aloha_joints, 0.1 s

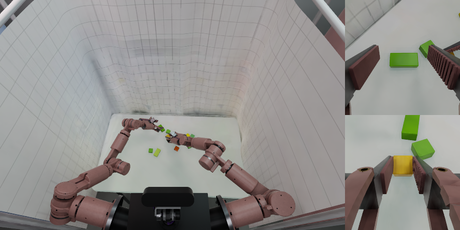R joints -165 -124 103 -52 56 3 130, 553 22 28, 51 49 -71, 70 -71 0, 27. L joints -137 -111 83 -51 -14 58 39, 628 87 70, 40 -56 -73, -82 -57 0, 66. Camera -132 -23 1340, 55 1 -83, 0 -100 -1
[-2.393, -1.939, 1.443, -0.884, -0.251, 1.017, 0.682, 0.81, -2.882, -2.166, 1.793, -0.909, 0.969, 0.050, 2.261, 0.33]

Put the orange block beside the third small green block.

[-2.393, -1.939, 1.443, -0.884, -0.251, 1.017, 0.682, 0.82, -2.882, -2.166, 1.793, -0.910, 0.969, 0.050, 2.260, 0.22]
